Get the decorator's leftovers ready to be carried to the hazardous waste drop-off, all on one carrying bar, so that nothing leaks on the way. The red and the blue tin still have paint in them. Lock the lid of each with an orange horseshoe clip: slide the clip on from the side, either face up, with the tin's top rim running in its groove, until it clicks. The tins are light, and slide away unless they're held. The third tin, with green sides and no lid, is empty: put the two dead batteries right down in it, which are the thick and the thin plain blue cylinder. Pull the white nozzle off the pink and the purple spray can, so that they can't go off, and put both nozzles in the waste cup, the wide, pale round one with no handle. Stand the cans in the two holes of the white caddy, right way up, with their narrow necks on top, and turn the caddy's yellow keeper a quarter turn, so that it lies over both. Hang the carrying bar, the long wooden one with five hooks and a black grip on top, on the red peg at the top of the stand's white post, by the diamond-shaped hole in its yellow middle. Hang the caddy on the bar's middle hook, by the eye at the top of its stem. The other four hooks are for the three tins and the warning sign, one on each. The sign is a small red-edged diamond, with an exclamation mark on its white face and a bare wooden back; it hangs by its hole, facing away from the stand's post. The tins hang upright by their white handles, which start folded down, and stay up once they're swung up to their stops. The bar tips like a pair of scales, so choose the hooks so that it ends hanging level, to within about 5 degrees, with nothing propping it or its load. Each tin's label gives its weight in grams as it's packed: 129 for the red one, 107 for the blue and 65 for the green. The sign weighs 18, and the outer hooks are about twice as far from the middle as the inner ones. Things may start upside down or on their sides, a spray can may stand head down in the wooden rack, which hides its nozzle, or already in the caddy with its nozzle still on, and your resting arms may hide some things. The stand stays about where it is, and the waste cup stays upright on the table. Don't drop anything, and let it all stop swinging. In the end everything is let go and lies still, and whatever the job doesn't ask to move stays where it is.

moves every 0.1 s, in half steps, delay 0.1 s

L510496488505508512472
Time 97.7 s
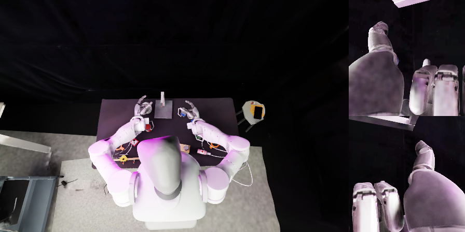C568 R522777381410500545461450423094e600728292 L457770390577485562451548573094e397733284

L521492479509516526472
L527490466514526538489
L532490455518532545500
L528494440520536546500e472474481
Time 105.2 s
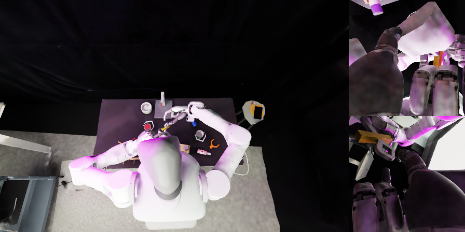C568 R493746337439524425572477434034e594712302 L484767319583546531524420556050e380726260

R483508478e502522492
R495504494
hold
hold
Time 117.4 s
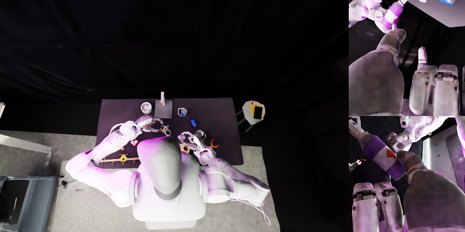C568 R516758320402514517488527404028e614737239 L486757336583553483532479592036e382725266

R455446545525482514490 L552514499508512486500
R470460522518488503490 L526510497504506493500
R485470508514494496490 L509502498
R494486500507498496490
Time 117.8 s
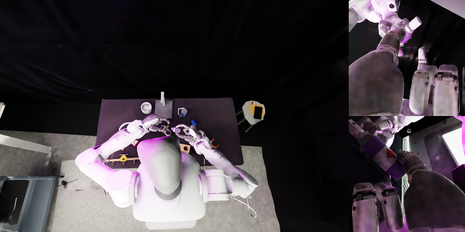C568 R509750325401509509495540409028e608746245 L492758336585549481535473590036e386730272

R498496499
hold
hold
L520512496
L540524491499502502500
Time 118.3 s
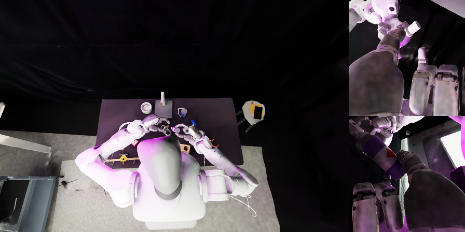C568 R509749325401509509495541409028e608746246 L494759335585549481535473590036e387731273

L545524488
L542522492499504502500
L525512495
L507502498
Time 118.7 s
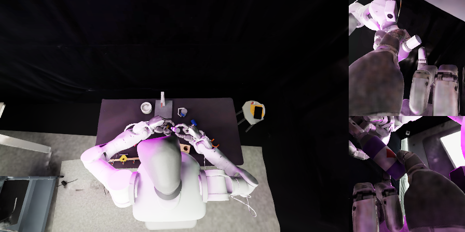C568 R509749325401509509495541409028e608746246 L502764334584550479538474589036e391734276

hold
hold
L500500500500500500463
L500500500500500500463
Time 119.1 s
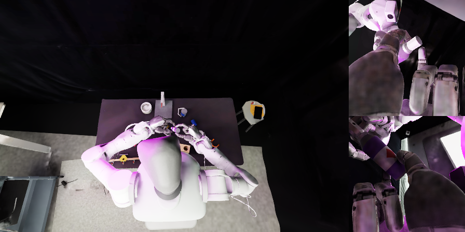C568 R509749325401509509495541409028e608746246 L502764334584550478538474589013e391734276

L500502500500500500490
L500502500500500500490
L500500500500500500490
L500500500
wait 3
L494512507
L488522511
L479526521502498501490
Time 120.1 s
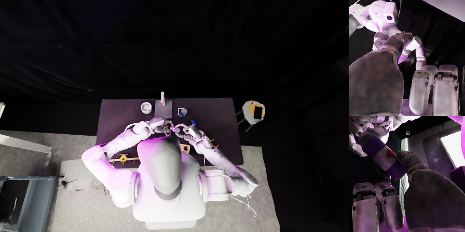C568 R509749325401509509495541409028e608746246 L501766335584550479538474589013e391734276

L471524527503500503490
L449510543504502507490
L430494560505504510490
L416496573507500517490
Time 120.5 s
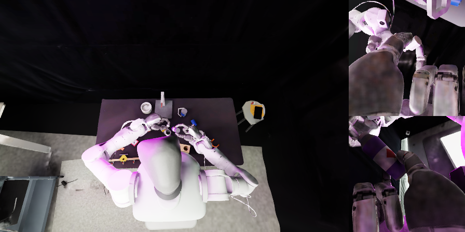C568 R509749325401509509495541409028e608746246 L490769344581555479540474588013e391733278

L412504578510496524490
L411516580513492533490
L415526581516490538490
L420536580517486543490
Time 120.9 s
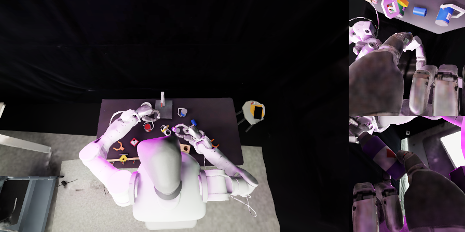C568 R509749325401509509495541409028e608746246 L471773361567574490541475588013e391728281

L424542580516484544490
L429546583518484543490
L435548585521486542490
L446548584520488539490
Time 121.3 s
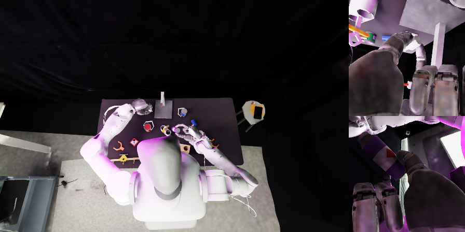C568 R509749325401509509495541409028e608746246 L455783379539592508539476589013e395725287

L452548584518488537490
L467536563515490527490
L479524544511494520490
L491512522505498510490
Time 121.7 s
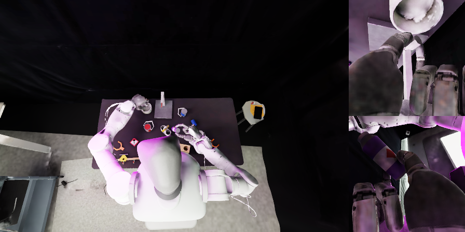C568 R509749325401509509495541409028e608746246 L446791393517596520537475589013e401725293

L503502505
hold
hold
hold
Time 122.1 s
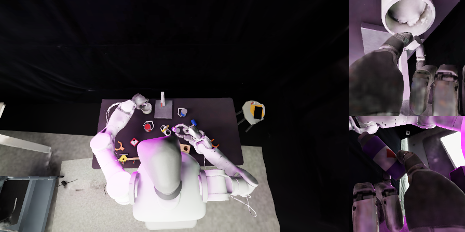C568 R509749325401509509495541409028e608746246 L446792394516596521538475589013e404726294

hold
L500518500
L498536501
L501546498
L502546501
L502542501
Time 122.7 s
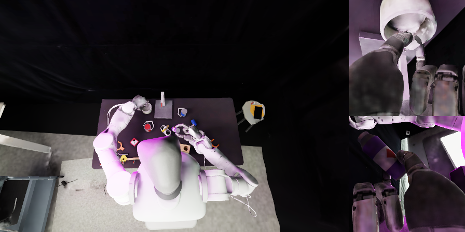C568 R509749325401509509495541409028e608746246 L445800394516596521537474589013e407729295

L502536499
L502520499
L502506499
hold
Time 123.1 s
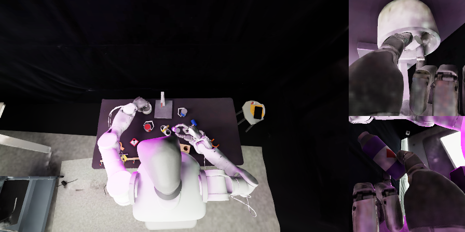C568 R509749325401509509495541409028e608746246 L446805394516596521538474589013e410732296

hold
L502500501501500498514
L500500500501500498513
L500500500500500500510
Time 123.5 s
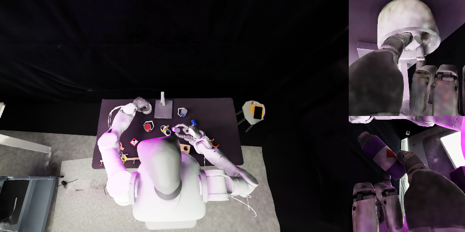C568 R509749325401509509495541409028e608746246 L446805394517596521537474589019e410732296

hold
hold
hold
L500470500
L500438500
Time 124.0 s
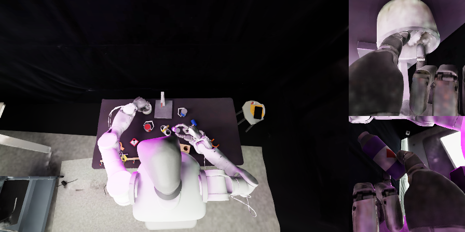C568 R509749325401509509495541409028e608746246 L446803394517596521538474589020e408730295

L497434503
L498444501
L498470501
L498492501
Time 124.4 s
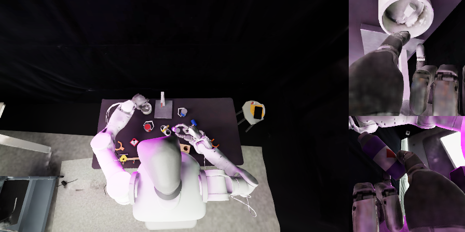C568 R509749325401509509495541409028e608746246 L446791394516596521538474589020e403726294

hold
hold
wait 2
R510504516488504511490 L515480484498500485530
R520508531478508525490 L535458467498498472530
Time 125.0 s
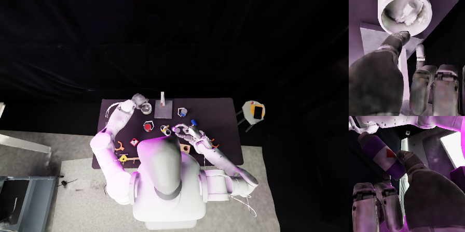C568 R510749327401506510493538408028e607747245 L448790393521596521536473589034e401725292

R520512537466508531490 L546442445499496460516
R520512537456508535490 L555434427500498450500
R514512531448504535490 L550436415499498448500
R507512525444498533490 L550438410500498446500
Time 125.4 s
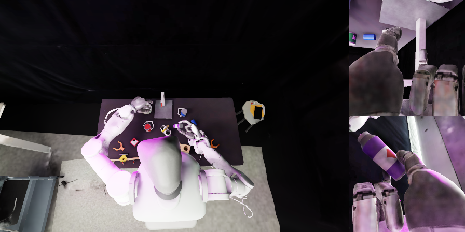C568 R514752334403485517483504402028e604751243 L459777378552583520524463590049e391726282

R503510520443496531490 L548442408500498446500
R501510517441496530490 L549444406500500446500
R499508516441494530490 L556442410501502446500
R498508514441492528490 L565442415503502447500
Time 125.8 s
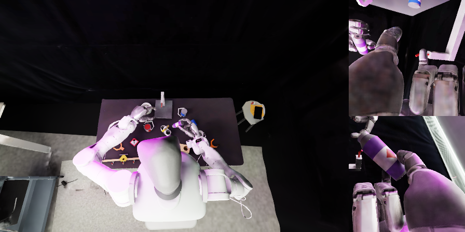C568 R515754338407471523491457410028e602753241 L471764358581555520507457590049e385728271

R498508514441492528490 L574446428505504449500
R498510514441492528490 L577450439505506454500
R497508511441492528490 L563460456504504466500
R497508511441492528490 L547472470503502476500
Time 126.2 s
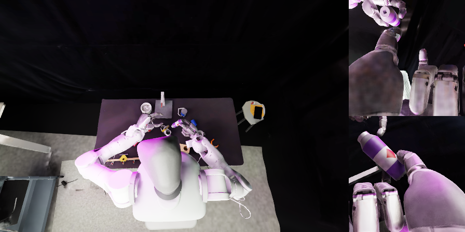C568 R514755341413464533509422438028e602753242 L486754345595525519494454588049e386732268

R496508513441492528490e503498518 L523486486502502488500
R496506513441492528490e507496525 L507496496
R496508513441492528490 Le503514489
R496508513441492528490 Le504518487
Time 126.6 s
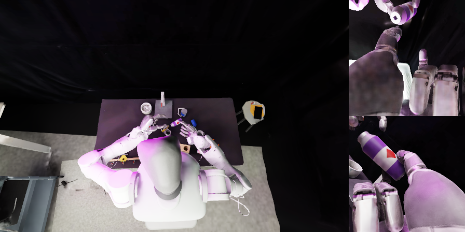C568 R513757344419462544531407478028e602753246 L489752344596520518493453588049e387735269

R494506513440492526490e508490538
R492506514441492524490e513484548
R490506512451494519490
R489504509461498513490
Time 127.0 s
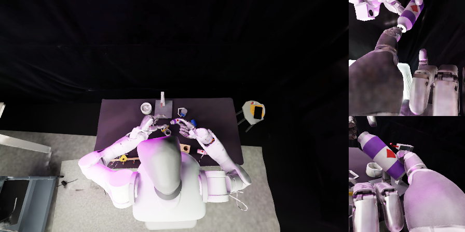C568 R512759347422469555547414519028e602752253 L489752344596519518493454588049e388737268

R481502509472500502490e503490538
R473500507481502494490e507482546 Le503514489
R486500504489502495490 Le503514489
R496498501
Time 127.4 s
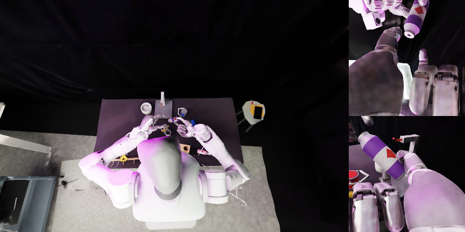C568 R508759348423479560547418532028e602751259 L489752343596520518493454588049e388738267

hold
hold
hold
hold
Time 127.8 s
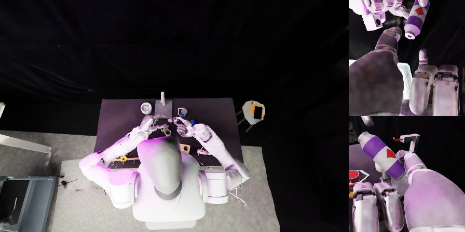C568 R508759348423479560547418532028e602751259 L489752344596519518493453588049e388738266

hold
hold
L522504504
L546508507
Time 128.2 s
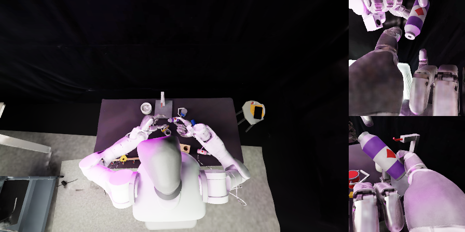C568 R508759348423479560547418532028e602751259 L490752344596520518493454588049e389740267

L550508509500502500500
L545506509
L525504506
L506500500e507510498
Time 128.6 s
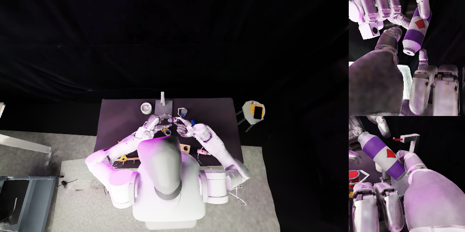C568 R508759348423479560547418532028e602751259 L499754345596520517494454589049e394743271

hold
hold
hold
L500500500501500498460
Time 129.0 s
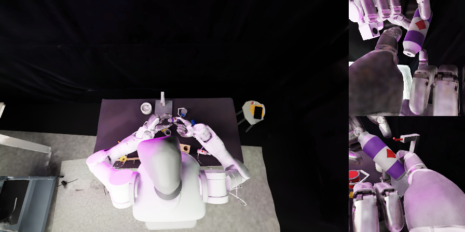C568 R508759348423479560547418532028e602751259 L499754345596520517494454588049e394744271

L499498502501500498460
L500500500500500500474
L500500500500500500474
L500500500500500500474
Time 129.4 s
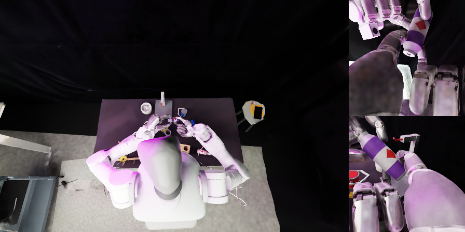C568 R508759348423479560547418532028e602751259 L499754345597519517493454588029e394744271

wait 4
R500500500500500500525
R500500500500500500525
R500500500500500500522
R500500500502500501505
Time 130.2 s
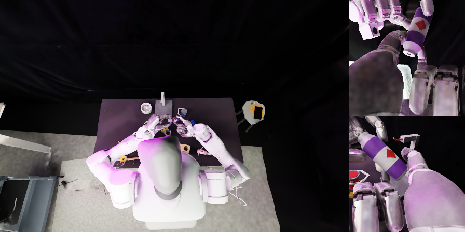C568 R508759348423479560547418532047e602751259 L499754345597519517493454588029e394744271

hold
hold
hold
R521508485
R540512470
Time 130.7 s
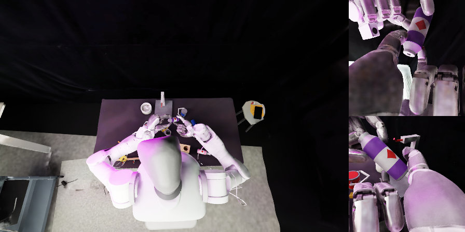C568 R509759347423478560547418531048e604749258 L499754345597519517493454588029e394744271

R541512468e551448476
R535510473e550440486
R521506485
R506502495
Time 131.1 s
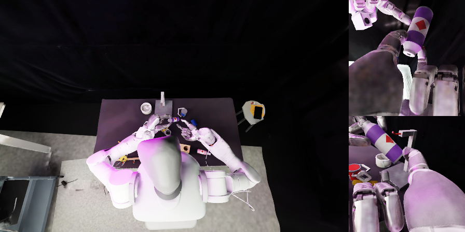C568 R516761342423479560547418531048e611742254 L499754345597519517493454588029e394744271

hold
hold
R514500494515498492500 L482512518496502513490
R527502487527498485500 L464526535494502525490
R541506481542500479500 L445540550490502541490
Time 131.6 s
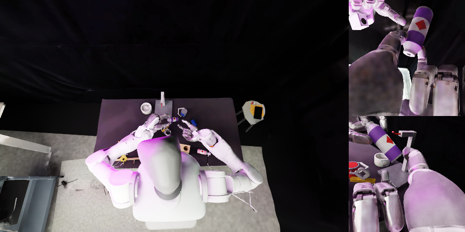C568 R519762340421477557542412523048e614737251 L495757349594529516499455589029e393741272

R551506476552500474500e540426477 L436554554486506552490
R554506472555498470500e539418482 L437558537485512556490
R556508473557498471500 L445560517485516558490
R554508472556498473500 L456560499485518558490
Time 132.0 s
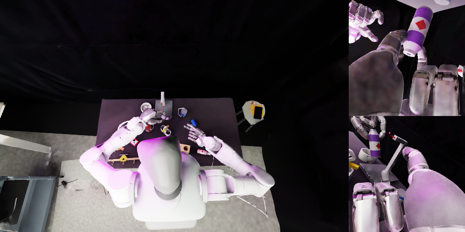C568 R530763335416472546523404484048e621723247 L483769356575566503523470593029e390733275

R555508470555498470500 L464560489483520556490
R554508472557498471500 L487550475484518545490
R554508472557498471500 L508538465489518536490
R555506470555498470500 L520528462492516527490
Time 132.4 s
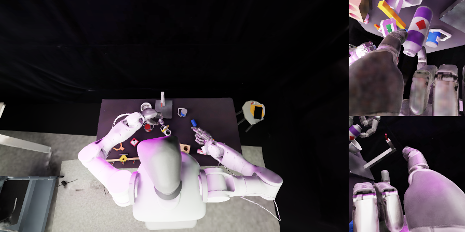C568 R542764330409474533503417444048e624712247 L480781351547587485542492590029e390728279

R554506472555498470500 L523518465494512521490
R552508474552498474500 L514508481497506511490
R549508475549498475500 L505500497
R537506482537498482500
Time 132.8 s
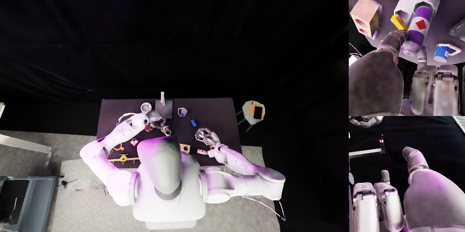C568 R553765324404482522490446416048e624710245 L482783347538591481547499588029e392727282

R530508484527500487500
R515504492512500493500e491528460
R504500499
hold
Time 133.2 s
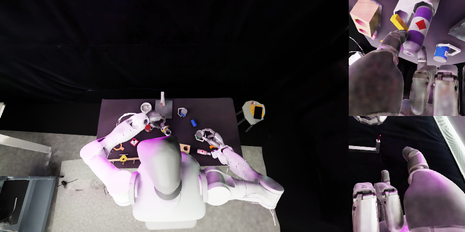C568 R557766323403486520488457411048e623715237 L482783347538591481547499588029e392728282

hold
hold
L503508497499500498490
L506514495
L506516495
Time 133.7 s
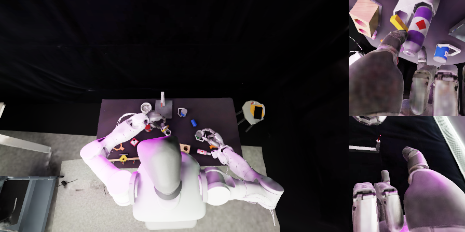C568 R557766323403486520488457411049e623715236 L483784346539590480547499588029e392728282

L502516499
L500510500
hold
hold
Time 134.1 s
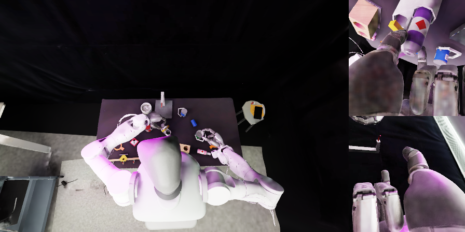C568 R557766323403486520488457411049e623715236 L483786346539590480547499588029e393729282

hold
L500514500
L500528500
L501534498
L501536498
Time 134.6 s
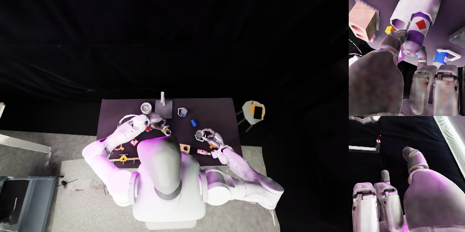C568 R557766323403486520488457411049e623715236 L483791346539590480547499588029e394730282

L501534498
L500530500
L500516500
L502504499
